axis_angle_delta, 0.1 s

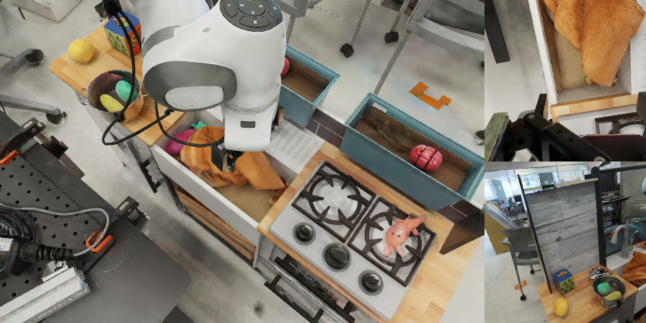R 576 -201 146, 0 0 -100, 99 -12 0, 88. Camera 323 -401 766, 34 29 -90, 65 -76 0

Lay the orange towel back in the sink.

position: -3.6 -1.0 4.3; rotation: 0.56 0.80 0.20 0.5; gripper: 8.8
